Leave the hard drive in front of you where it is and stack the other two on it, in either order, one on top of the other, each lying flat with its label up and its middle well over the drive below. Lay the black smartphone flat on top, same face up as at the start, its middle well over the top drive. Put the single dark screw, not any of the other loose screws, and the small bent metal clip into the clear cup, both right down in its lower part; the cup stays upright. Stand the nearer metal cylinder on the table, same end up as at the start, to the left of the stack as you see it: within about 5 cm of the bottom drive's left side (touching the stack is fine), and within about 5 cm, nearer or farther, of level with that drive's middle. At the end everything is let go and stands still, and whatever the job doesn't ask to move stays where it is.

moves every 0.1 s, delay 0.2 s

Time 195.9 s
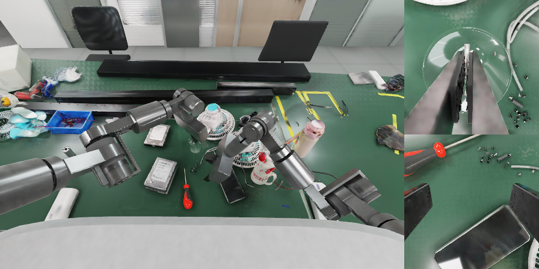C551 R509683347465593512528499596074e594640295 L495695394515598514571499429003e437600321 E500552

L501509500
L501505500
L500502501500501500514
L500500501500501500509
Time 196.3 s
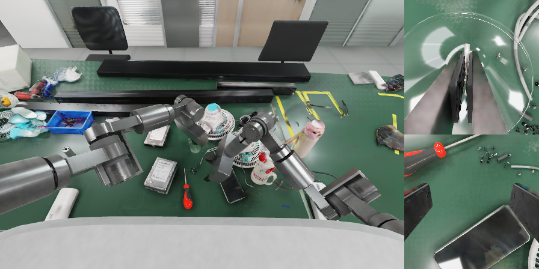C551 R509683347465593512528499596074e594640295 L495701393516598514571499429003e440597321 E500552

hold
hold
hold
hold
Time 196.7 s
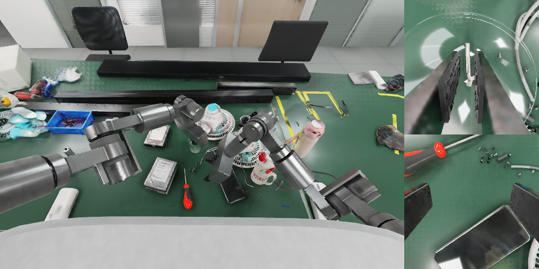C551 R509683347465593512528499596074e594640295 L495701394516598514570499429012e440596322 E500552

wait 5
L500492499
L499485499
L497473499
L497462499
L496470499e488508500
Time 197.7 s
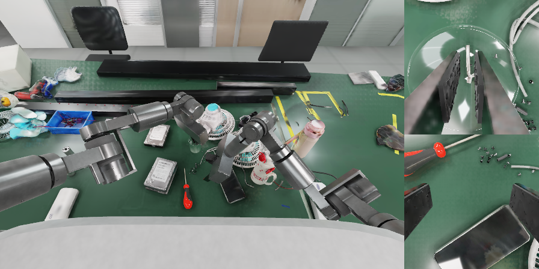C551 R509683347465593512528499596074e594640296 L496696393516598514570498429012e436597323 E500552

L498480500e496508497
L500491499
L500497500
hold
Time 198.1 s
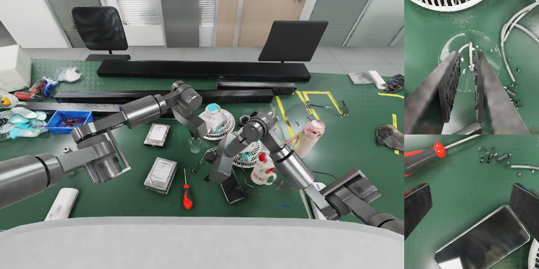C551 R509683347465593512528499596074e594640296 L494685393516598514570499429012e430600324 E500552

hold
B503504500
B506509500
B508513500
B509515501
B510516501
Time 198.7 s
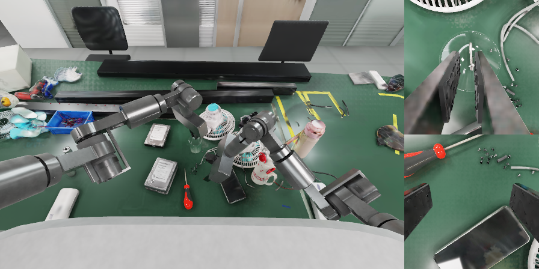C551 R508683347465593512528499596074e594640296 L494685393516598514570499429012e430600324 E500552

B510516500
B510517500
B510517500
B509517500
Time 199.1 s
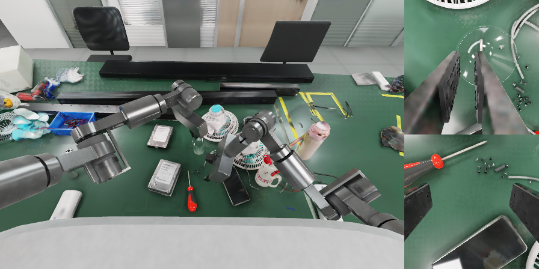C551 R506681352465593512529499596074e592638300 L492683398516598514570499428012e428598329 E500552

B509517500
B509516500
B510516500
B510516500
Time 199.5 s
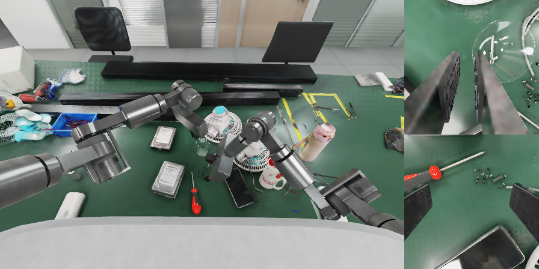C551 R514684344465593511527499596074e601640294 L499686390516598514571499430012e436600320 E500552

B510516500
B509517500
B509517500
B509517500
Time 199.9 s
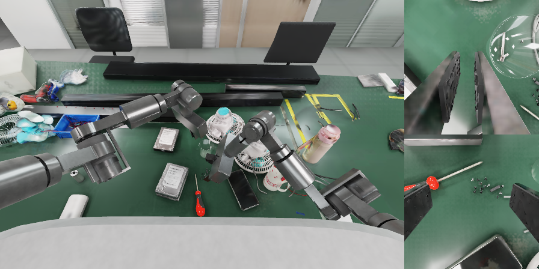C550 R507680349465593512528499596074e592636298 L492682396516598514570499429012e428596326 E500552

B510517500
B510516500
B510516500
B510516500
